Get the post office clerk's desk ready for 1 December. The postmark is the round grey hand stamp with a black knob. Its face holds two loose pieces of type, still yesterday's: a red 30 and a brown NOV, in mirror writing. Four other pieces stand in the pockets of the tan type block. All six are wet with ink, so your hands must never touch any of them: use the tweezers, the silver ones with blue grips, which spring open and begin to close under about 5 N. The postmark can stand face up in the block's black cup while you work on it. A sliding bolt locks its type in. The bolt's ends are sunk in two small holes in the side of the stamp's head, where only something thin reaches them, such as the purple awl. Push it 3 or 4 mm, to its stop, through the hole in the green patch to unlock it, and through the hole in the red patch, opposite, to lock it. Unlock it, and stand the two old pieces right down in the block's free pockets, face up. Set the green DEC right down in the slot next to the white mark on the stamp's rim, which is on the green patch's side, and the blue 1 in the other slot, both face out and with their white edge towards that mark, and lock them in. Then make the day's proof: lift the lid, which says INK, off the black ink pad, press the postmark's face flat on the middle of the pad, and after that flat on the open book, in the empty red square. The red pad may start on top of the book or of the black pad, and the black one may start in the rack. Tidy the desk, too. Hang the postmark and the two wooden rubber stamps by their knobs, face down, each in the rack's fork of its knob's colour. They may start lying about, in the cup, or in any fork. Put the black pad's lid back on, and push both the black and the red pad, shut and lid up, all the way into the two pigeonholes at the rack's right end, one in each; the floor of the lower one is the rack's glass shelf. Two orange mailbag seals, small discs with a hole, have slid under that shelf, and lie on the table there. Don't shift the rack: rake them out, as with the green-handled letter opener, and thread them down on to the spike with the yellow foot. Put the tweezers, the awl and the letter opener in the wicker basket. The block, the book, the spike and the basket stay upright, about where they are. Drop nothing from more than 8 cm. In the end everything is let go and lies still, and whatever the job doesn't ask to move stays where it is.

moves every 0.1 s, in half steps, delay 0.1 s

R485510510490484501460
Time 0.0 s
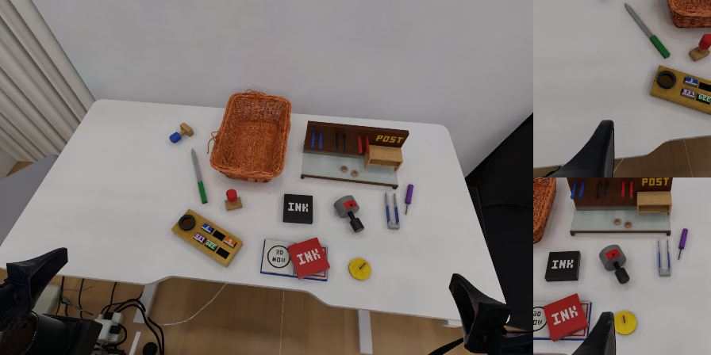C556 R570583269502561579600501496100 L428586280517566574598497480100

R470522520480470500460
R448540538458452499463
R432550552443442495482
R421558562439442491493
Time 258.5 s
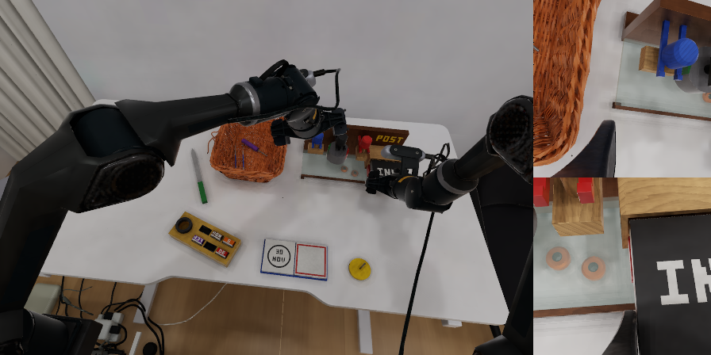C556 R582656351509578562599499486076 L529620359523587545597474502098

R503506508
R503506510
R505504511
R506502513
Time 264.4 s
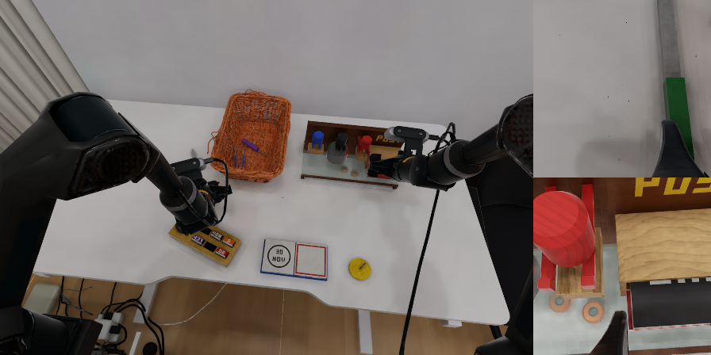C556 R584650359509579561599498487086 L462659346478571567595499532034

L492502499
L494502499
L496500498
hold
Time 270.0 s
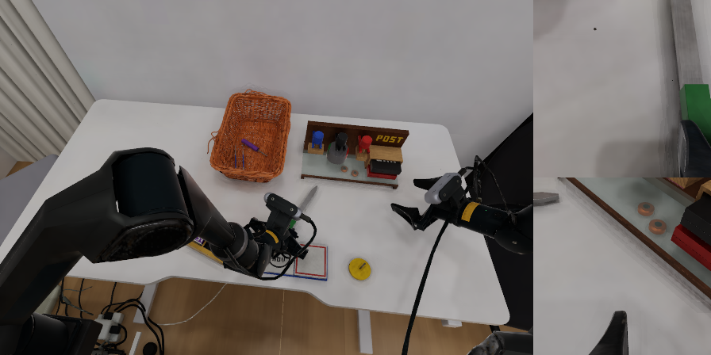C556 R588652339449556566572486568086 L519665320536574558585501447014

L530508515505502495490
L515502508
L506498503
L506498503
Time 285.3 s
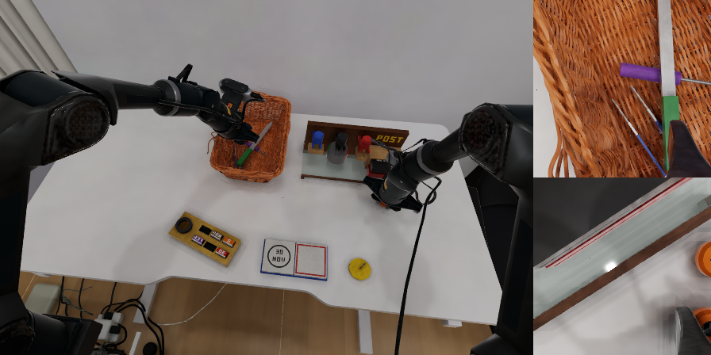C556 R583669341516597520581499441019 L488641376525586544587500451025

R500502496
hold
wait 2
R499474492
R499448488500498502490
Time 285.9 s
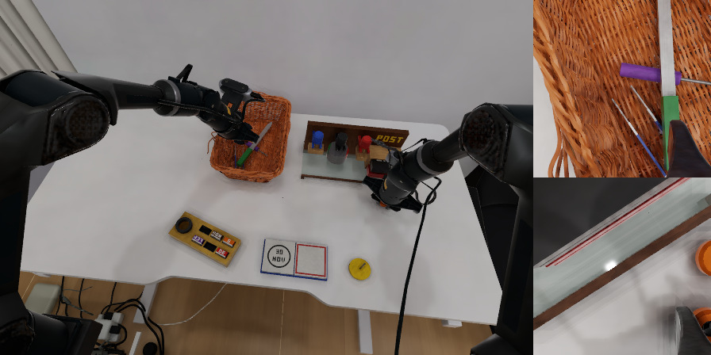C556 R583669341516597520581499441019 L488641376525586544587500451025

R478422450503482508490
R461400422508466513504
R441404396514450512500
R430418385520442512500
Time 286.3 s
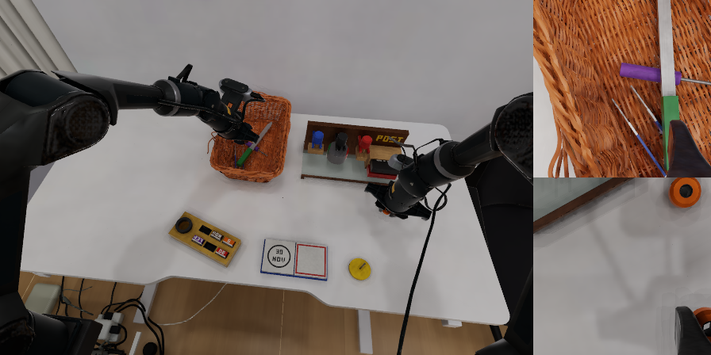C556 R578659328508598518587502451019 L488641376525586544587500451025

R426442404521442508490
R441462430520448500490
R437474425521440493504
R438488423519434488500
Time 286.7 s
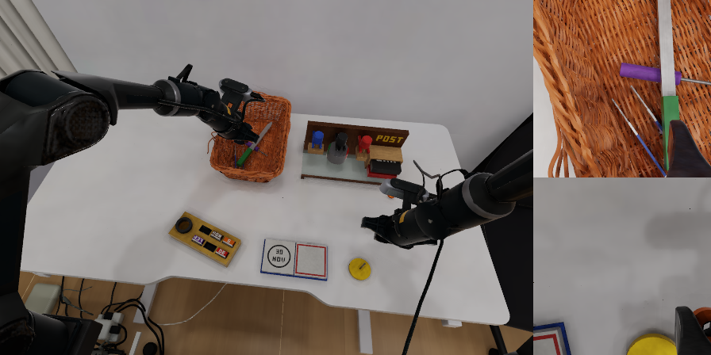C556 R567651309497597524598508480019 L488641376525586544587500451025

R436502421516428486500
R459510457511450489490
R477514495509474493490
R489510513506492497504
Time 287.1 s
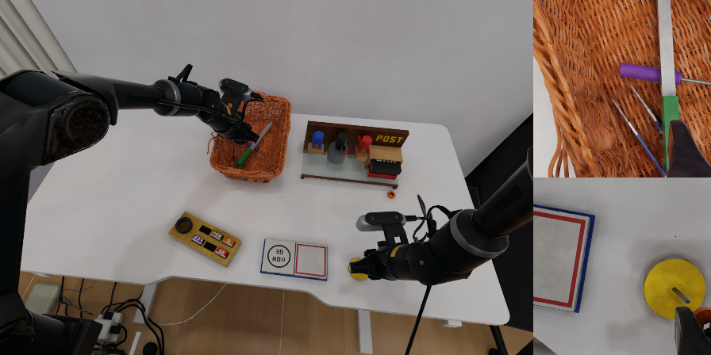C556 R559654295494596526599502515019 L488641376525586544587500451025

R494504515
R494500519
R493496523506500501490
R493494523506500501490
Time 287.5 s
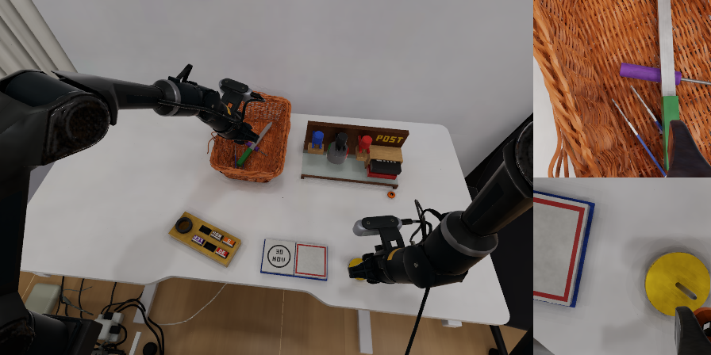C556 R559655294495597524599501516019 L488641376525586544587500451025

R491494523506500501504
R492494519506500501500
R492494517
R496494515504500502490
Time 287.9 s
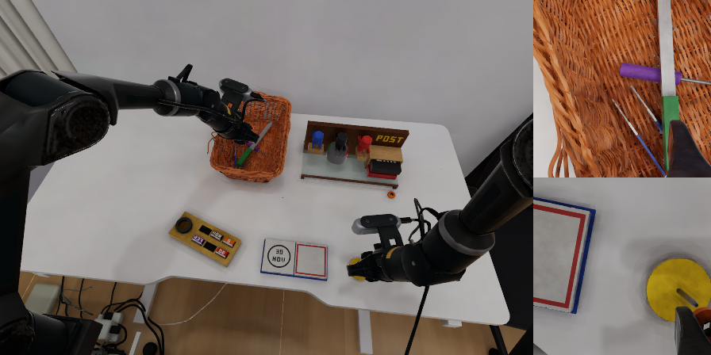C556 R558655295495597525599501515019 L488641376525586544587500451025

R495494513
R497496508502500500504
R498496504
hold
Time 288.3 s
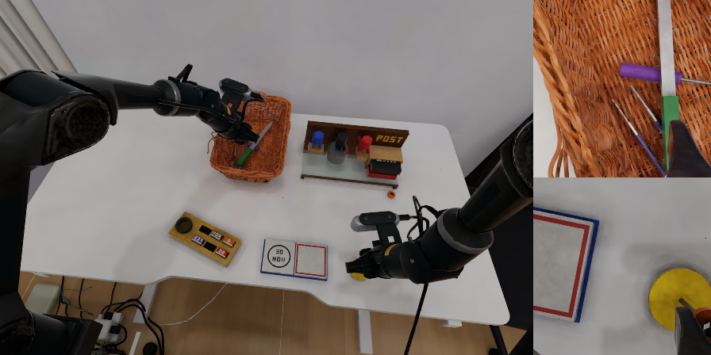C556 R558655297495596527599501515019 L488641376525586544587500451025

R500498500500500500490
R500500498
R500500500500500500504
R500502500
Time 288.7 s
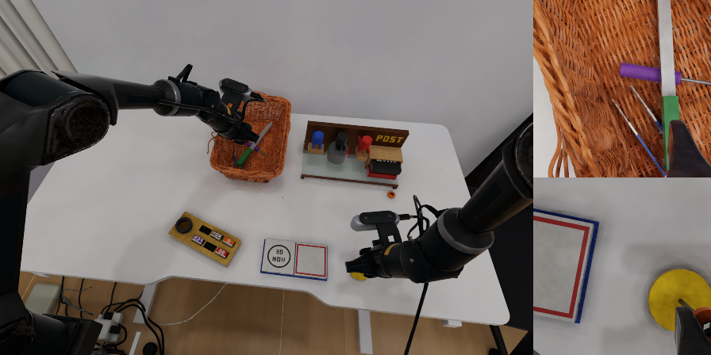C556 R558655297495596527599500515019 L488641376525586544587500451025

R500504500
R500508500498500500500
R500510502496500498490
R500510502
R502510498496500498504
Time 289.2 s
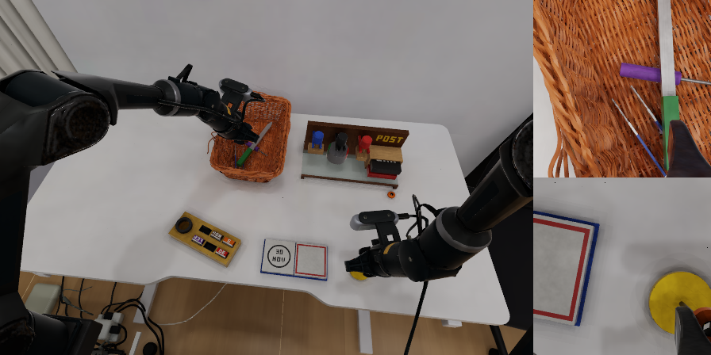C556 R558655298495596527599500515019 L488641376525586544587500451025

R502508496
R501508494
R502508496498500498490
R502508496498500498504
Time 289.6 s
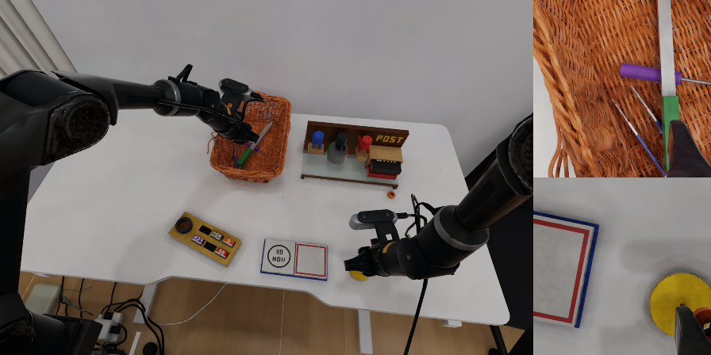C556 R558656297496597525599500515019 L488641376525586544587500451025

R500506498
R500504500500502500490
R500504502
R500506502500502500504
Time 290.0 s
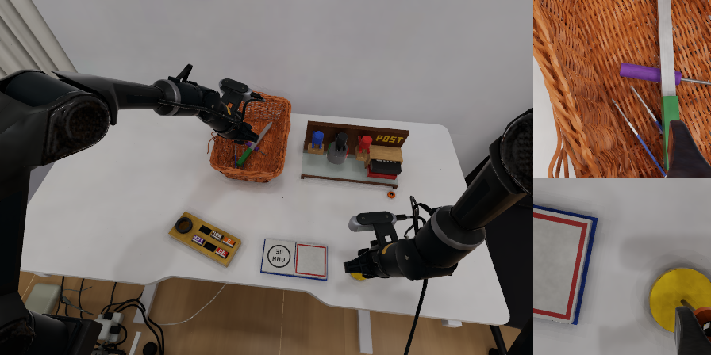C556 R558657297496597524599500515019 L488641376525586544587500451025

R500510502
R500512502
R500516502502500500490
R500518502
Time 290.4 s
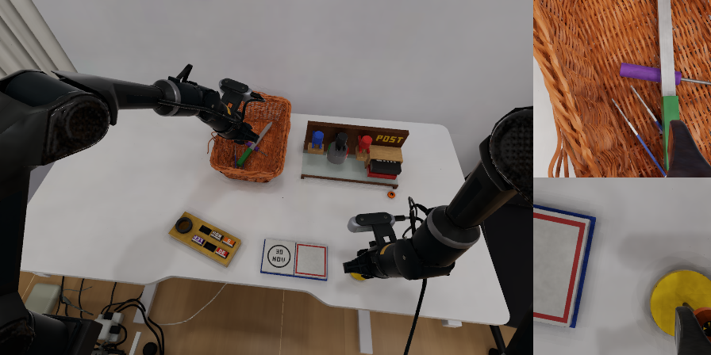C556 R558658297497597524599499515019 L488641376525586544587500451025

R500520502502500502504
R498520502
R498520504504502504500
R498520504504502504490
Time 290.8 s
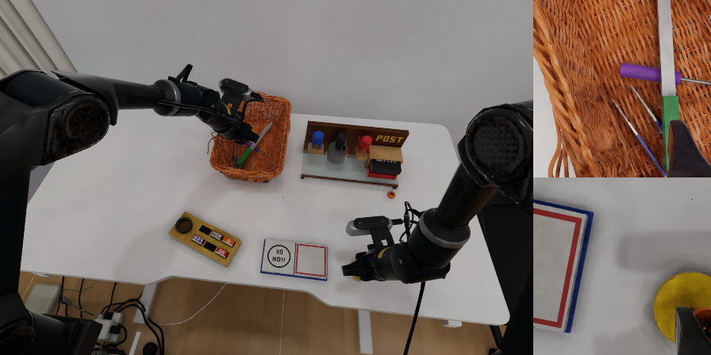C556 R558662297497597524599499516019 L488641376525586544587500451025

R498520504
R500520504504500502504
R500516504
R500512504504500502490
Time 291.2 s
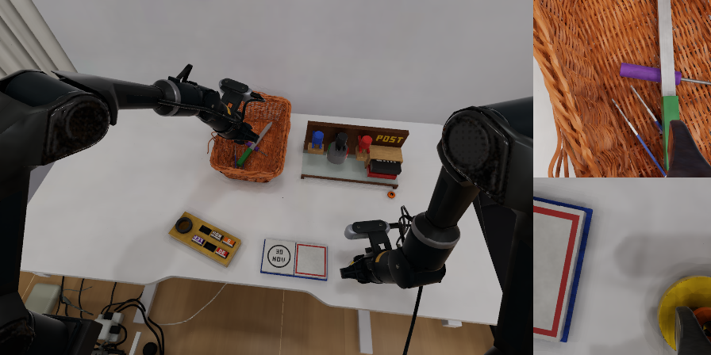C556 R558666297496597525599500516019 L488641376525586544587500451025

R500506504
R501502506504502504504
R501500506
R500500504
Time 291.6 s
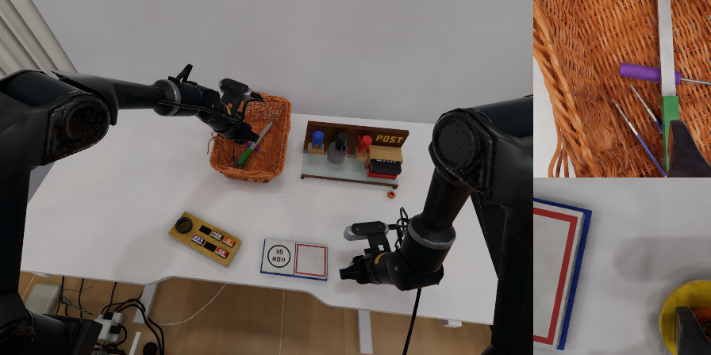C556 R558667297496596527599500516019 L488641376525586544587500451025

R500500502502502502490
hold
R500500500500500500504
hold
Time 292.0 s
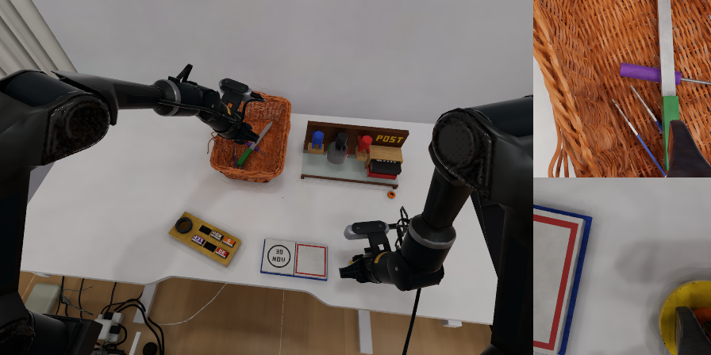C556 R558667298495596528599500516019 L488641376525586544587500451025

hold
R502500498500500500518
R502500498500500500518
R500500498500500500511
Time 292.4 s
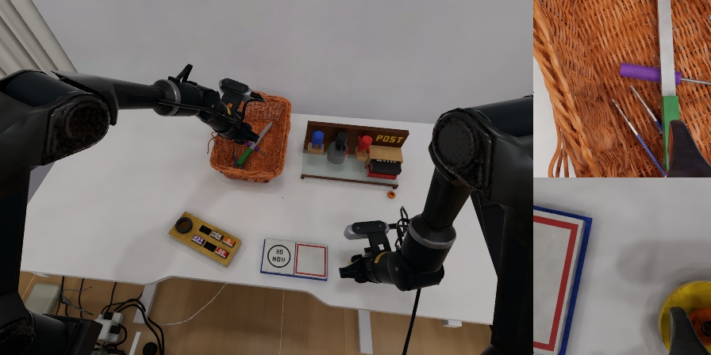C556 R558667298495596528599500516030 L488641376525586544587500451025

hold
hold
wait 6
R502474498
R502448498
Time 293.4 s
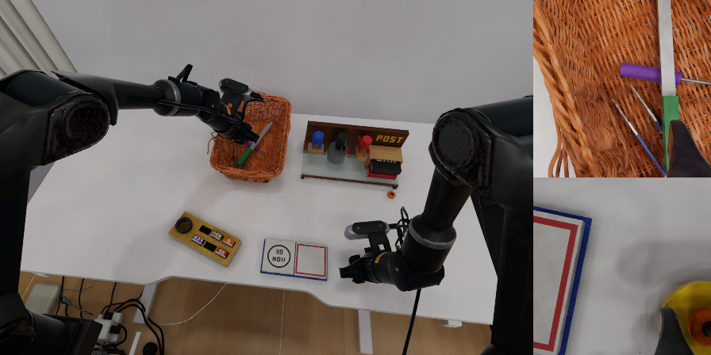C556 R558666298495596528599500516036 L488641376525586544587500451025

R509424511500502500500
R517412524502504500500
R544428561506510499500
R564448595510514499500
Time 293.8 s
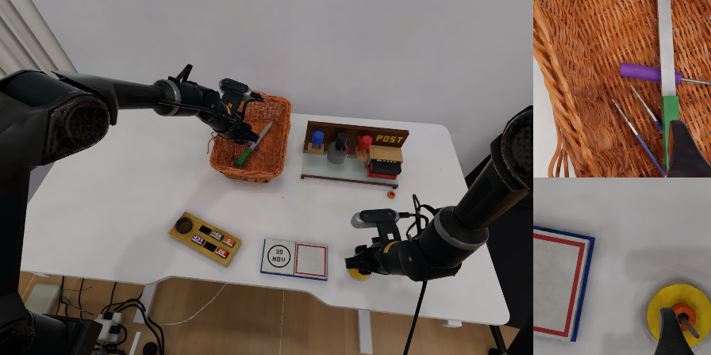C556 R559655300495595529599501513036 L488641376525586544587500451025

R579470626516516498500
R583482641522516497500
R585502641522518497500
R585520639520518498500
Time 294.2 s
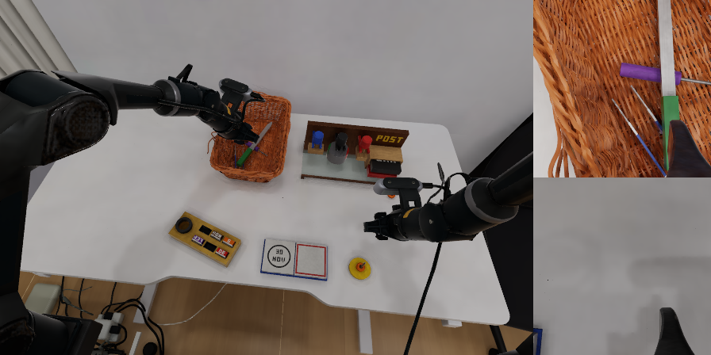C556 R574651321500592539600500501036 L488641376525586544587500451025

R580536631518518498500
R578544630520516498500
R561538604518512498500
R546526579514508498500
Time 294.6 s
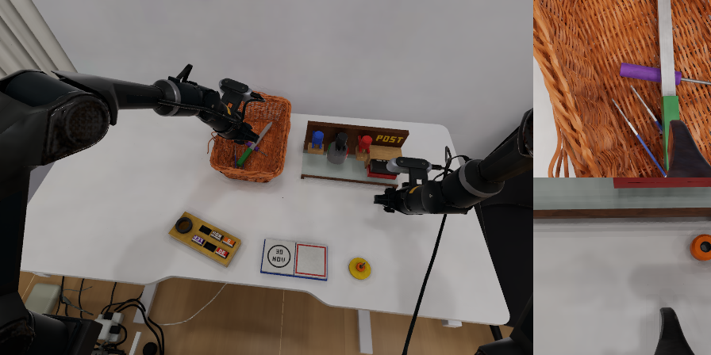C556 R586660340505589545600499491036 L488641376525586544587500451025

R524508550510504499500
R514496533508502499500
R507490523506500499500
R507488521506500499500
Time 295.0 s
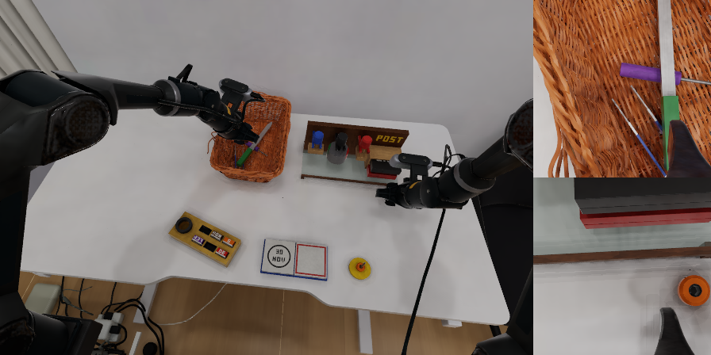C556 R588663343506589546599500488036 L488641376525586544587500451025

R506488519506498497500
R506488519506498497500
R506490515
R503492510
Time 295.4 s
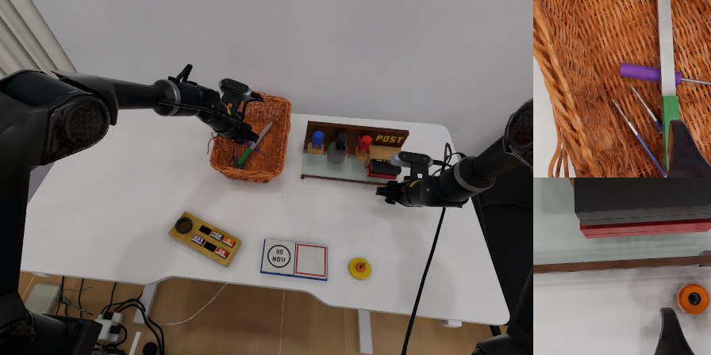C556 R588662345506588547599500488036 L488641376525586544587500451025

R503494506
R500496504
R500496504
R500496502
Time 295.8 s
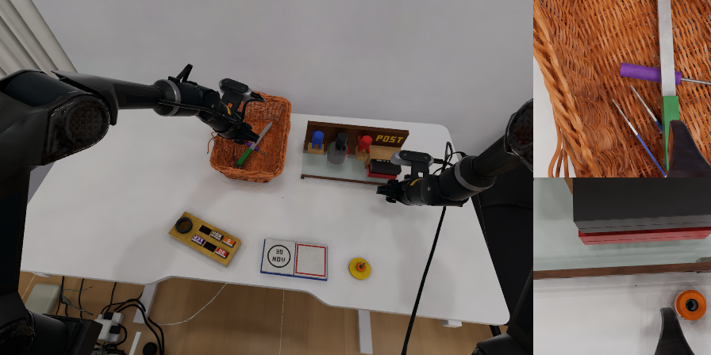C556 R589662345506588548599499489036 L488641376525586544587500451025

hold
hold
R501516508
R502534514
R501540512
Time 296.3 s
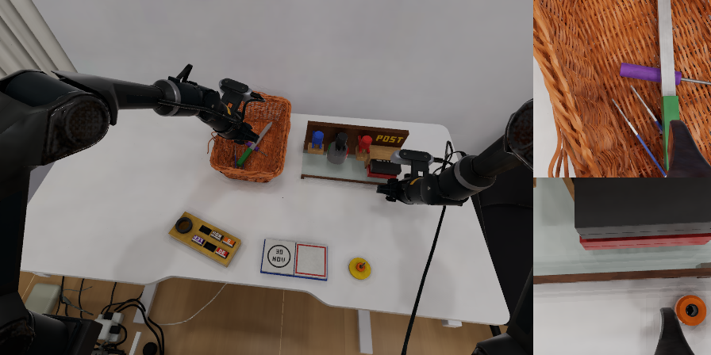C556 R589663347506587549599499489036 L488641376525586544587500451025

R498538504
R498528500
R498522500
R498516500500500500491
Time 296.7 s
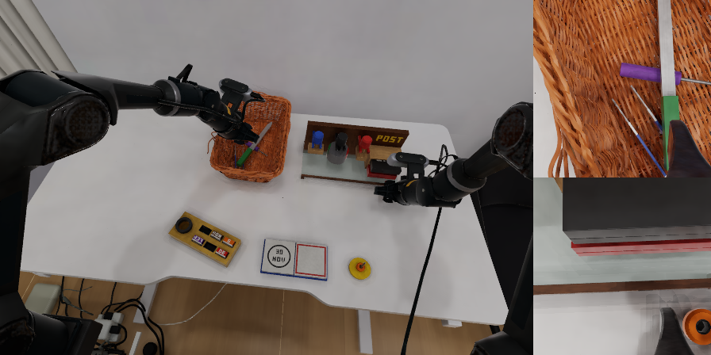C556 R589667348506587549599499490036 L488641376525586544587500451025

R498512498500500500491
R498510496498500500495
R497510494
R497510494
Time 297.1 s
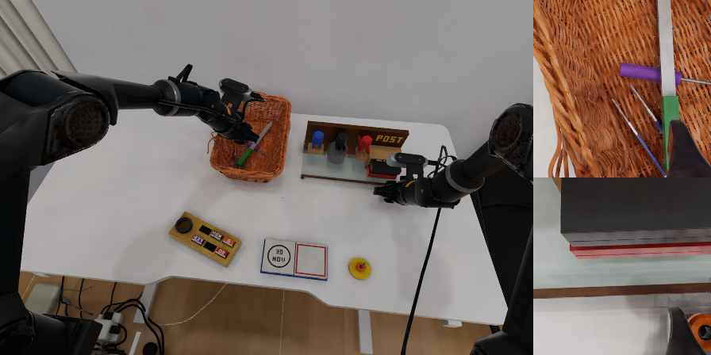C556 R589667349506587550599499490028 L488641376525586544587500451025

R497510492
R497508494498502502484
R498506496498500502484
R498504498498500502492
R498502498500502500494
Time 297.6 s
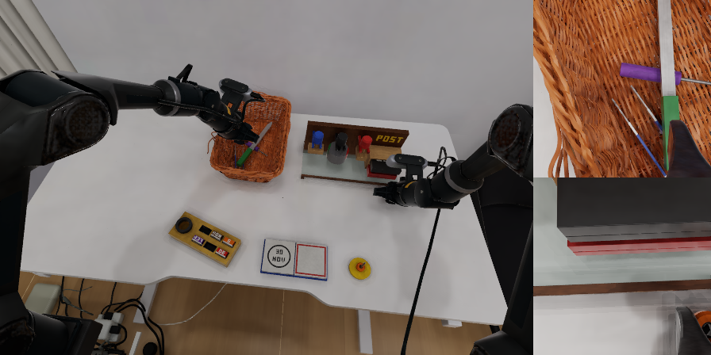C556 R589668349506587549599499489019 L488641376525586544587500451025

R498502496498500500493
R500502496498500500493
R500502496498500500504
R498502496
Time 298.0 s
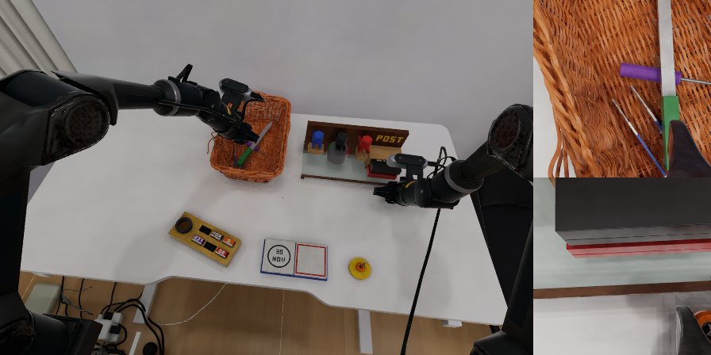C556 R589668349506587549599499489019 L488641376525586544587500451025

R498502496498500500490
R500502496
R500502496500500500504
R500502496
hold
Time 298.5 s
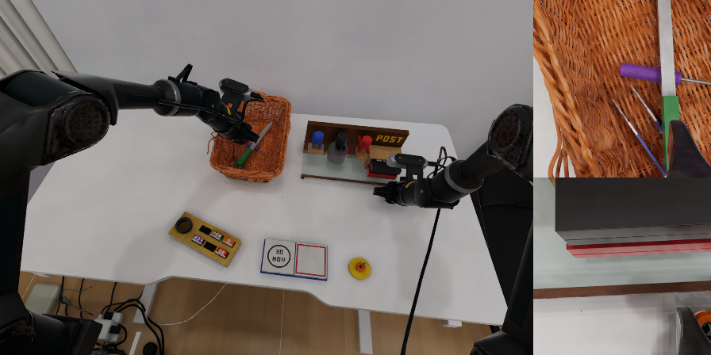C556 R589668349506587549599499489019 L488641376525586544587500451025

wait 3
R499476494
R497450492500498500500
R475424461500478498500
R454406435502456498500
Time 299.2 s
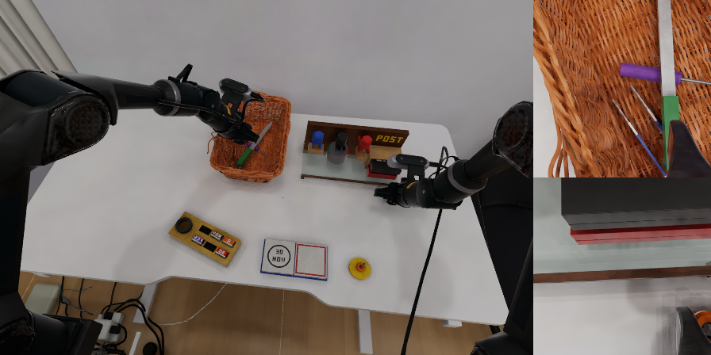C556 R588663346505587548600499492019 L488641376525586544587500451025

R432412405502436498500
R424426388502428498500
R418440385506424497500
R415452381506420497500
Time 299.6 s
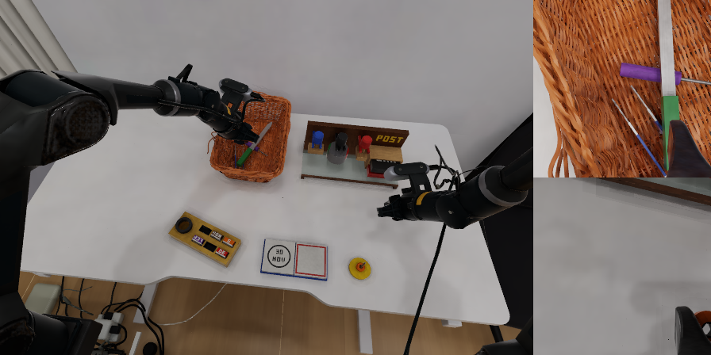C556 R576652326488589544596499529019 L488641376525586544587500451025

R413472377508418497500
R413488375508416497500
R423506392508424497500
R435514413508436499500
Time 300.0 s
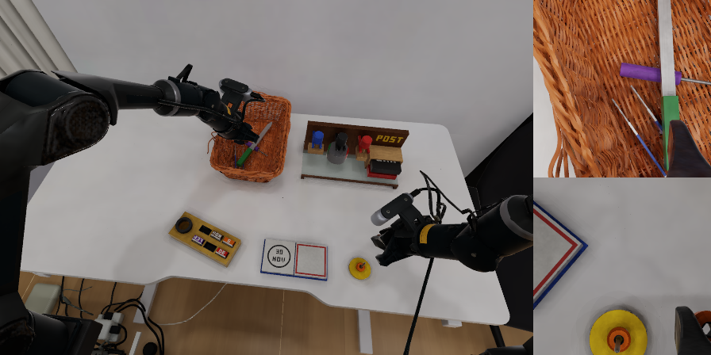C556 R562650304470589535574498567019 L488641376525586544587500451025

R460518452506458501500
R480518482506478501500
R492514503504492504500
R497508508
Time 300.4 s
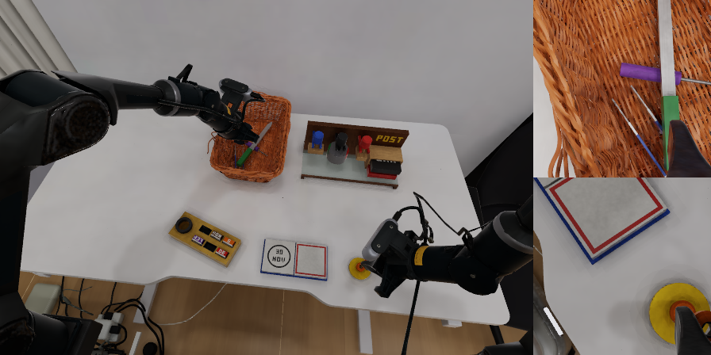C556 R557653297464588530560498580019 L488641376525586544587500451025

R499504510
R500502514
R502498516
R502498516506500501500
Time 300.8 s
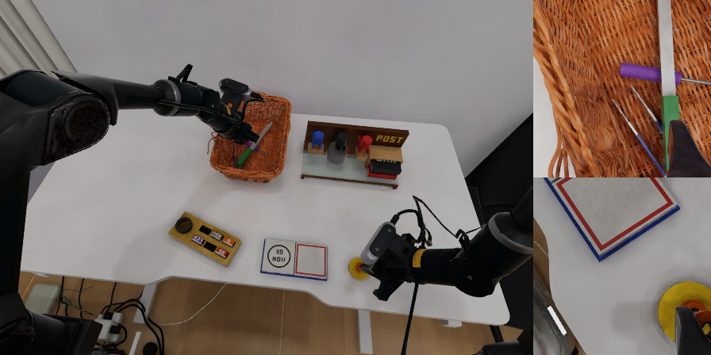C556 R556654296463588529560499580019 L488641376525586544587500451025

R502496516506500501500
R502496518506500501500
R502496514
R501498510
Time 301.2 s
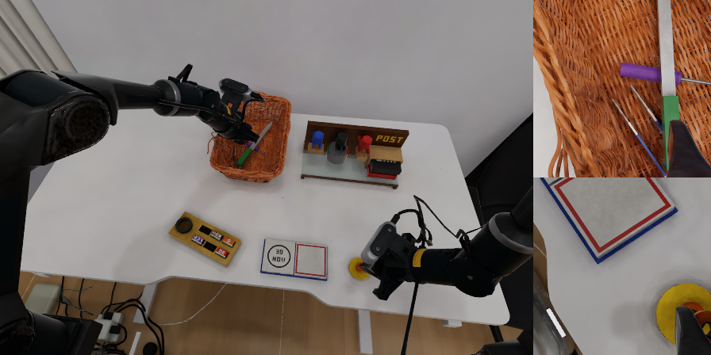C556 R556654297462588530560498580019 L488641376525586544587500451025

R500498504
hold
hold
hold
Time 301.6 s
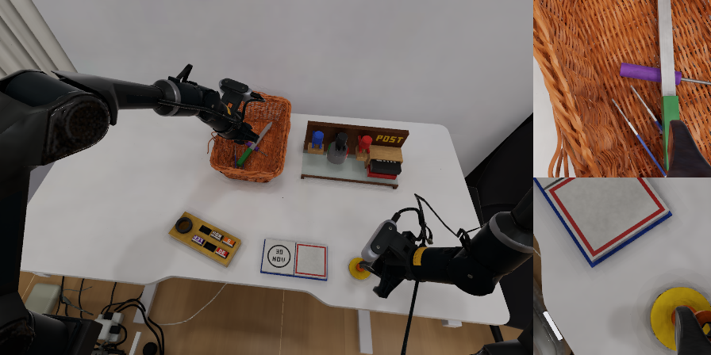C556 R556654297462587531560498580019 L488641376525586544587500451025

R500502500
R500504502
R500506502
R500508502498500502500
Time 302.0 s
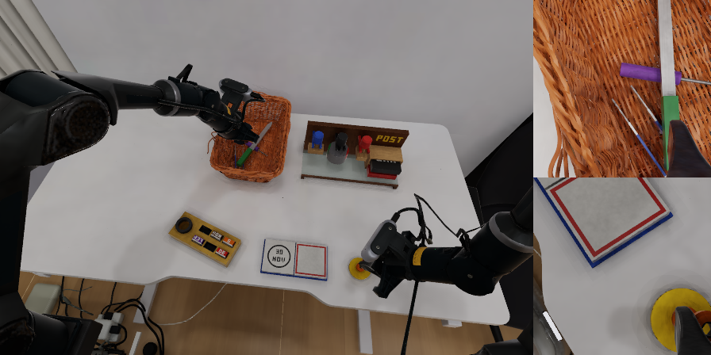C556 R556654297462587531559498580019 L488641376525586544587500451025

R500508502
R500508500
R500506498
R500504498
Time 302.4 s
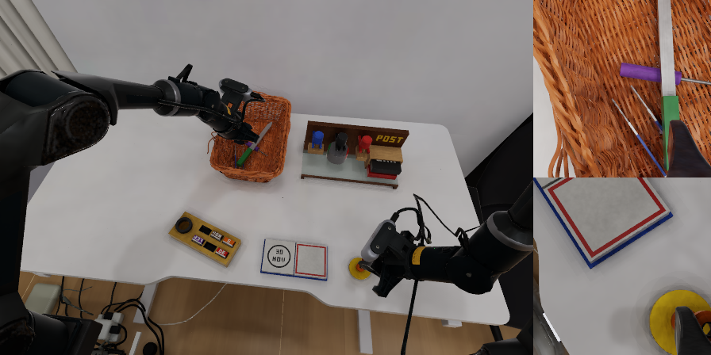C556 R556655298461587530559499581019 L488641376525586544587500451025

R502504500
R500504500
R500504500498500502500
R500504500
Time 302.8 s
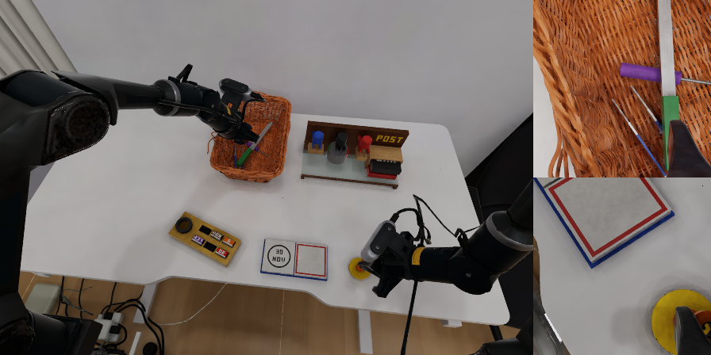C556 R556656298461587530559499581019 L488641376525586544587500451025

R502506500
R500506498
R500510498
R498512500
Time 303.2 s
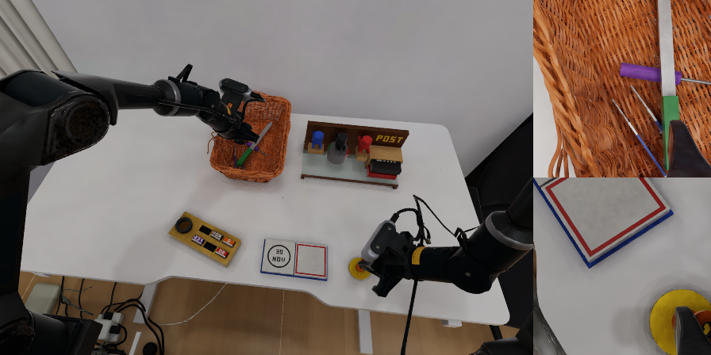C556 R556657298460587530559500581019 L488641376525586544587500451025

R500516502
R500518502502500498500
R500520502
R500520502502502496500
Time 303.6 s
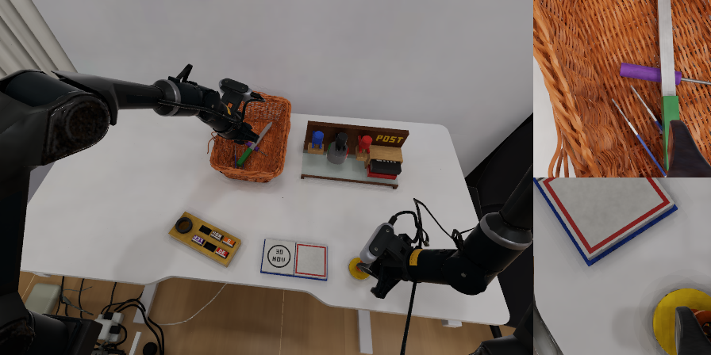C556 R556659298460587530560500580019 L488641376525586544587500451025

R498522502
R498522502
R498518502
R498514502502498498500
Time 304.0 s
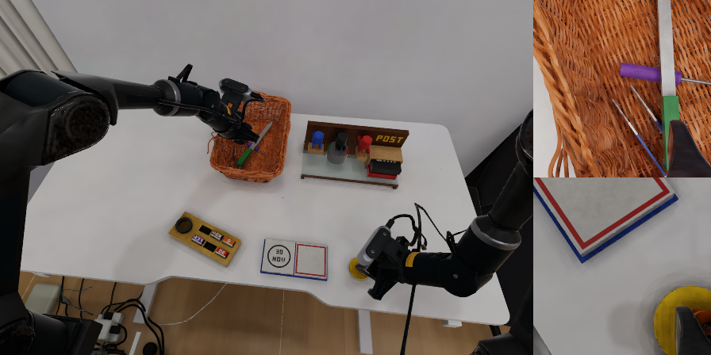C556 R557663298462587531561499579019 L488641376525586544587500451025

R498508502
R498504502
hold
hold
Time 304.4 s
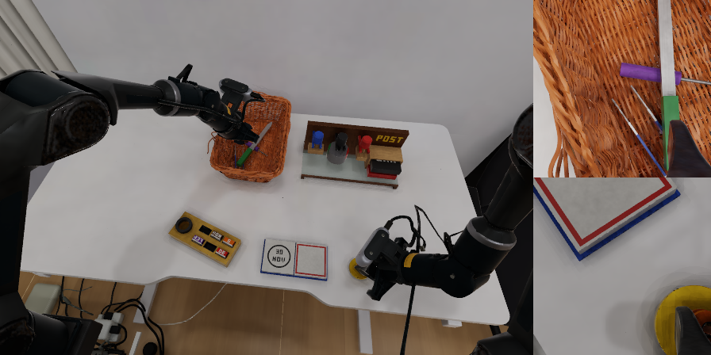C556 R557664298462587531560498580019 L488641376525586544587500451025

R498502500502500500518
R498502502502500500518
R498500500500500500511
hold
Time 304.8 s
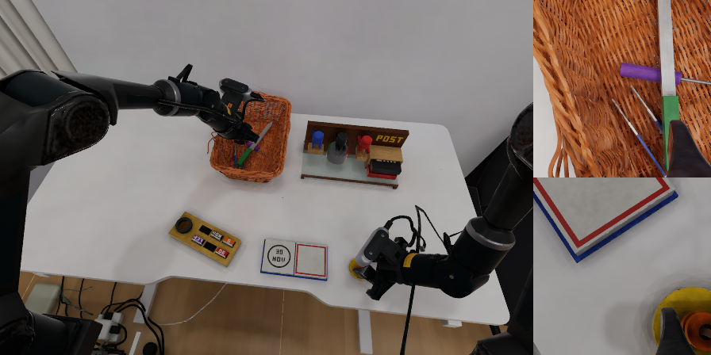C556 R556664299462587532560497580036 L488641376525586544587500451025

hold
hold
hold
hold
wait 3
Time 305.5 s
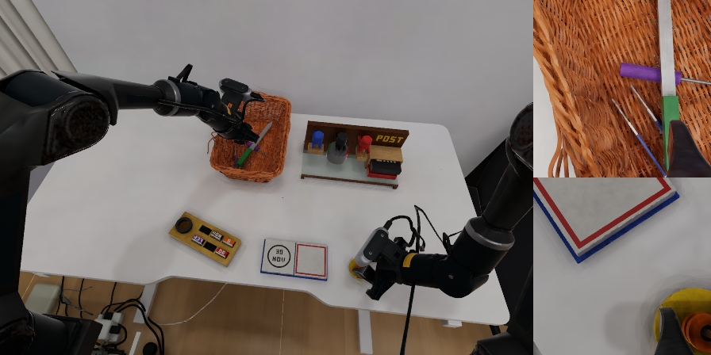C556 R556664298462587532560497580036 L488641376525586544587500451025

hold
R500474500
R500448500
R501416512510500497500
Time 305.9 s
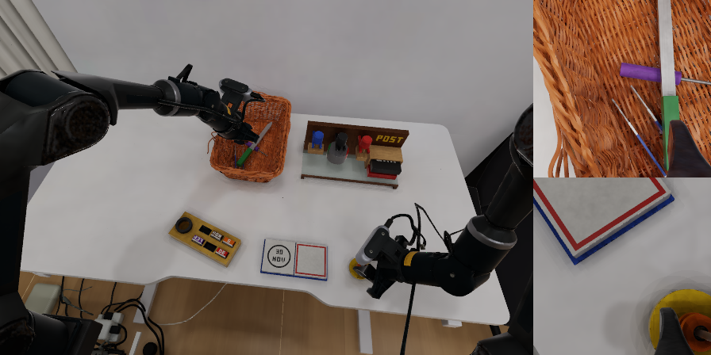C556 R557660300463587533560496580036 L488641376525586544587500451025

R504398520516500496500
R510388547531498492500
R514386565541498491500
R513412557537500492500
